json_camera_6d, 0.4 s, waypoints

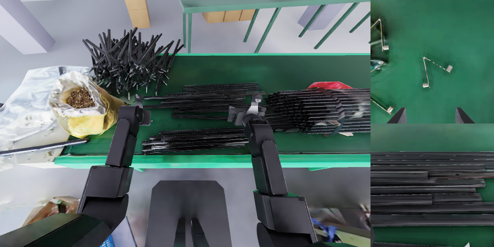R 263 -73 552, 2 -61 79, 100 -1 -3, 99. L -211 -14 612, -2 14 99, 100 -1 2, 38. Base. Camera 586, 0 -50 -87
{"right": {"position": [0.263, -0.073, 0.552], "rotation": [-0.029, -0.793, -0.608, 0.999, -0.013, -0.030], "gripper": 0.099}, "left": {"position": [-0.211, -0.014, 0.612], "rotation": [-0.011, -0.990, 0.140, 1.000, -0.008, 0.024], "gripper": 0.038}, "base": [0.000, 0.000, 0.000]}

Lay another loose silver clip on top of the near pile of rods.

{"right": {"position": [0.263, -0.073, 0.552], "rotation": [-0.028, -0.793, -0.608, 0.999, -0.012, -0.031], "gripper": 0.099}, "left": {"position": [-0.240, 0.031, 0.584], "rotation": [0.229, -0.908, 0.352, 0.972, 0.195, -0.130], "gripper": 0.040}, "base": [0.000, 0.000, 0.000]}
